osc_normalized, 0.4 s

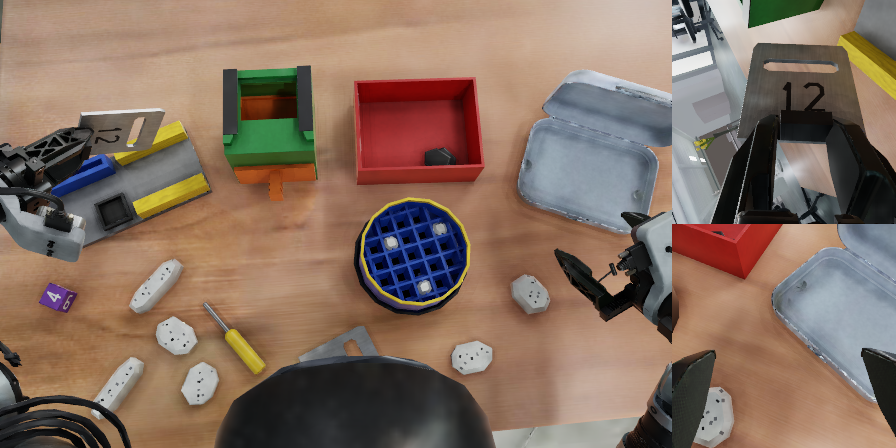R 239 -270 92, 72 34 -60, 42 -91 -2, 82. L 351 268 141, 67 -55 -50, -24 47 -85, 26. Camera 113 16 689, 25 -1 -97, -4 -100 0

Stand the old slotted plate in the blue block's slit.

[0.000, 0.000, 0.000, 0.000, 0.000, 0.000, -1.00, -0.004, 0.097, -0.041, 0.426, 0.149, -0.016, 1.00]
